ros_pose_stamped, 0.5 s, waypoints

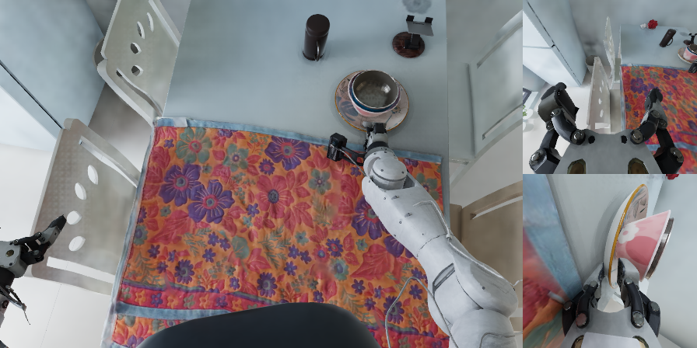R 647 -421 21, 83 -23 -51, 49 -13 86, 22. L 456 343 312, 92 -26 -29, -26 -97 4, 120. Camera 171 -23 1016, 37 -7 -93, -19 -98 0
right_pose: {position: {x: 0.6465, y: -0.4206, z: 0.0210}, orientation: {x: 0.691, y: 0.528, z: 0.298, w: 0.393}}
right_gripper: {position: 0.0223}
left_pose: {position: {x: 0.4560, y: 0.3433, z: 0.3121}, orientation: {x: 0.798, y: -0.094, z: 0.588, w: 0.093}}
left_gripper: {position: 0.1202}

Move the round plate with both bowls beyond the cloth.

right_pose: {position: {x: 0.6457, y: -0.4217, z: 0.0199}, orientation: {x: 0.691, y: 0.528, z: 0.299, w: 0.393}}
